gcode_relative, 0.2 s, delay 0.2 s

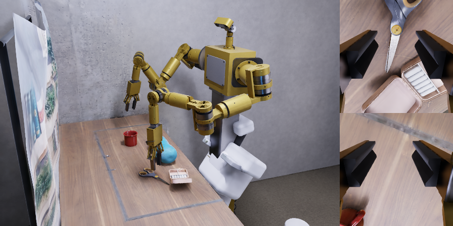R 481 -401 170, 11 -29 -95, -93 -36 0, 44. L 506 282 79, -2 1 -100, -77 -64 1, 45. Camera 936 1677 907, -32 -88 -34, -94 34 0

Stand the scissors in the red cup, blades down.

T1 G91 G1 X0.0 Y0.0 Z0.0 A0.0 B0.0 C0.0 S45.7
T2 G91 G1 X0.8 Y-1.9 Z-3.6 A-0.1 B0.0 C-3.8 S45.9
